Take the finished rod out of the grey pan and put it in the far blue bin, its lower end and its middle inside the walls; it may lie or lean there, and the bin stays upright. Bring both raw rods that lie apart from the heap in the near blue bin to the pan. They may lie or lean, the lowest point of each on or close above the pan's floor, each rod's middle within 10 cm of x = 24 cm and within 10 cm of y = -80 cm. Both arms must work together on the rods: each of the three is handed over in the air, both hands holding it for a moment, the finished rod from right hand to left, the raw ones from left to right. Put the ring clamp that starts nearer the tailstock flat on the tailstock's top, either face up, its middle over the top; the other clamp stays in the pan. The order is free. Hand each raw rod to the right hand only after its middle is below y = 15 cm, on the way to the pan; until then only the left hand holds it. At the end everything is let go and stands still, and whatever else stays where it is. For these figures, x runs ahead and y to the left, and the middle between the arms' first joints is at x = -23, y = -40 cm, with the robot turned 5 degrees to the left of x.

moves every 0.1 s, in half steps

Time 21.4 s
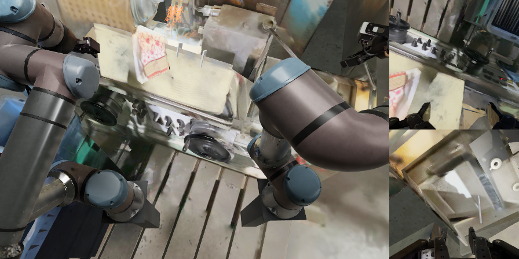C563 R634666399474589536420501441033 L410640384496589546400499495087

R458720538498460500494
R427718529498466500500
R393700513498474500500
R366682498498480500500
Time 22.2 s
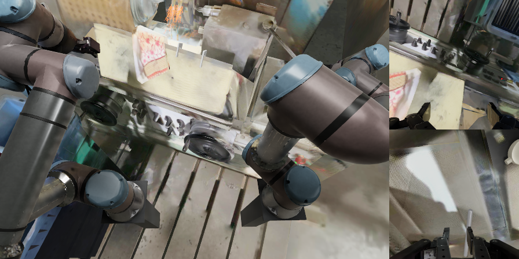C563 R610708401468590530432500427030 L410640384496589546400499495087

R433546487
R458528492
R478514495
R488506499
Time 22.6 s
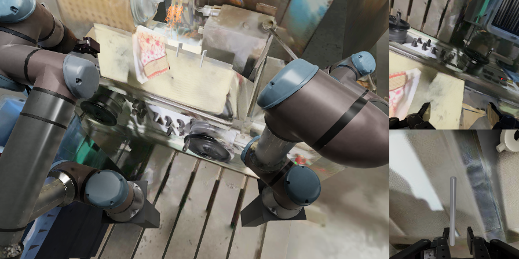C563 R604713399468590530432500427030 L410640384496589546400499495087

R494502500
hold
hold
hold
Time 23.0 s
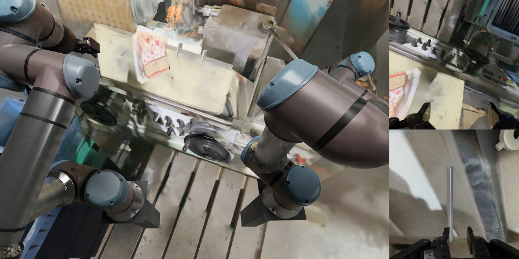C563 R603713399468590530432500427030 L410640384496589546400499495087

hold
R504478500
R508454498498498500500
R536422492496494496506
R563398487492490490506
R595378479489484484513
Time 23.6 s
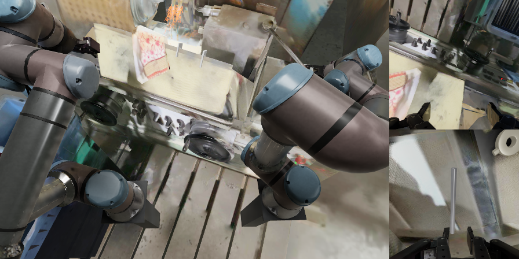C563 R606705399469591528434500425031 L410640384496589546400499495087

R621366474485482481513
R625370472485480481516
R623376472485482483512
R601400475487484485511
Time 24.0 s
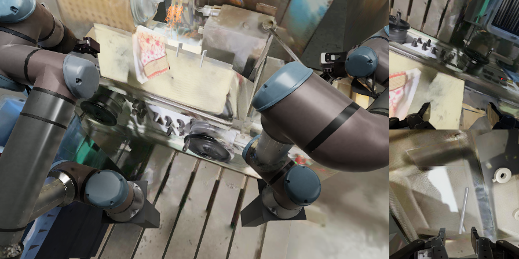C563 R621690396474594521440501420044 L410640384496589546400499495087

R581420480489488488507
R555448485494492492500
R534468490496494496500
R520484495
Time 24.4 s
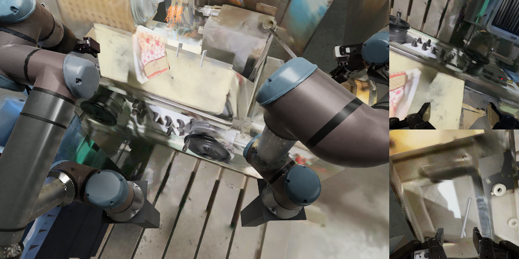C563 R628683394477596517443501418049 L410640384496589546400499495087

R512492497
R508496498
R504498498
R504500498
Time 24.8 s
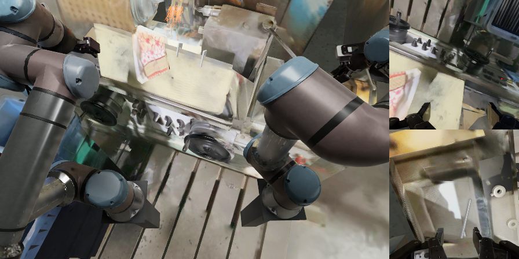C563 R629682394477596516444500417049 L410640384496589546400499495087

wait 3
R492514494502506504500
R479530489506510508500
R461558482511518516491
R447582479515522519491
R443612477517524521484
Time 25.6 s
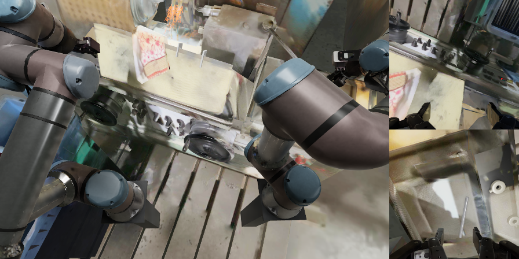C563 R625688392473594521439500421048 L410640384496589546400499495087

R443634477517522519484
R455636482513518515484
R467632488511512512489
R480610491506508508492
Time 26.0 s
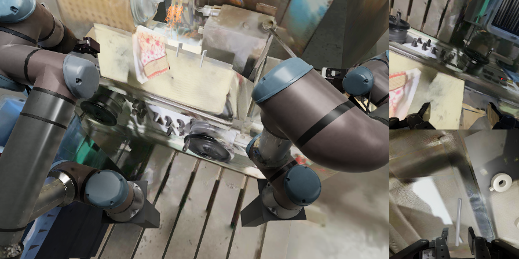C563 R620704390469590529433500426033 L410640384496589546400499495087

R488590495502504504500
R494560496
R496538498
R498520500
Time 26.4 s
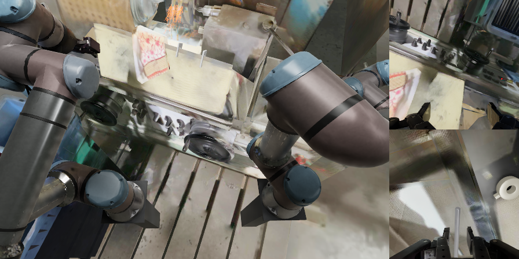C563 R619712390468590530432500427030 L410640384496589546400499495087

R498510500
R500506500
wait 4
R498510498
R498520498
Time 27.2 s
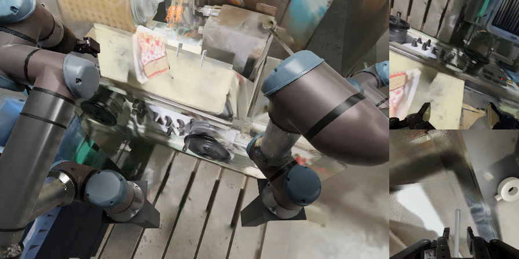C563 R619713390468590530432500427030 L410640384496589546400499495087

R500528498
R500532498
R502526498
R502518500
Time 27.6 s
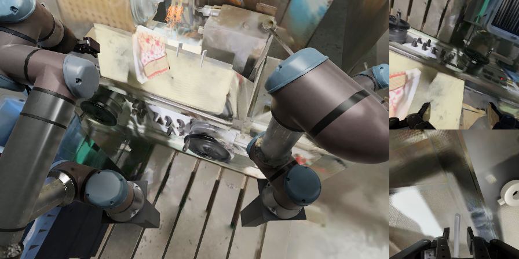C563 R618717389468590530432500427030 L410640384496589546400499495087

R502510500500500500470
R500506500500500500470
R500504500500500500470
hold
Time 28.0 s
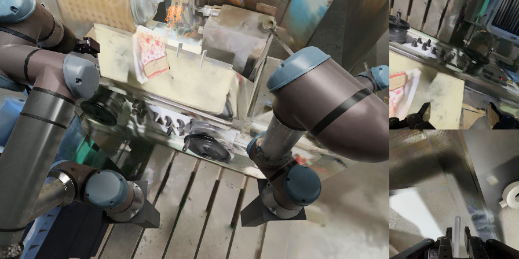C563 R619718389468590530432500427015 L410640384496589546400499495087

R500502500502500500478
R500500500500500500491
R500500500500500500491
R502476498500500500491
R502454496
R504416492
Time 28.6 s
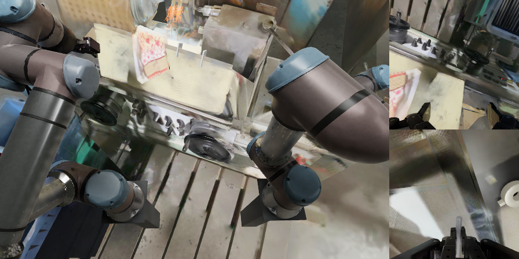C563 R618716389468590530432500427009 L410640384496589546400499495087

R510384490
R511350487504498500491
R513324485506496498491
R515302483506494498491
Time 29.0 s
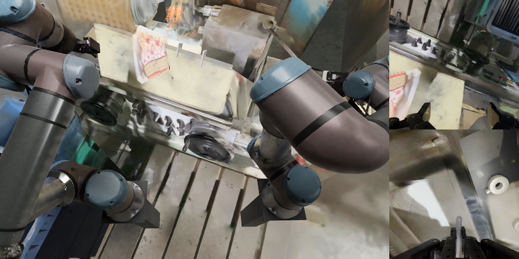C563 R620700388468590530433500426009 L410640384496589546400499495087

R517288483508492498491
R517278483508492498491
R515274481508490498491
R499272482510488498491
